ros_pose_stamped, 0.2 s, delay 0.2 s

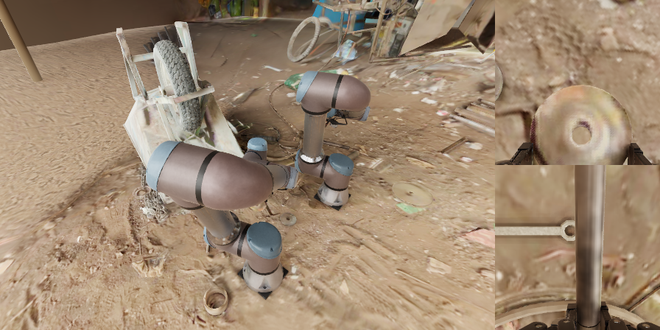R 294 -529 133, 33 10 -94, -31 95 0, 23. L 218 71 84, 1 0 -100, 62 78 0, 85. Camera -299 685 874, 55 -59 -59, -74 -68 -1
right_pose: {position: {x: 0.2938, y: -0.5293, z: 0.1332}, orientation: {x: -0.153, y: 0.973, z: 0.026, w: 0.172}}
right_gripper: {position: 0.0229}
left_pose: {position: {x: 0.2177, y: 0.0707, z: 0.0839}, orientation: {x: 0.329, y: 0.944, z: 0.000, w: 0.004}}
left_gripper: {position: 0.0855}

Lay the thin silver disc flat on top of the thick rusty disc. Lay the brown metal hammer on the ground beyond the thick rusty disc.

right_pose: {position: {x: 0.2938, y: -0.5293, z: 0.1330}, orientation: {x: -0.153, y: 0.973, z: 0.026, w: 0.172}}
right_gripper: {position: 0.0000}
left_pose: {position: {x: 0.1931, y: 0.0481, z: 0.0744}, orientation: {x: 0.341, y: 0.940, z: 0.002, w: 0.001}}
left_gripper: {position: 0.0749}
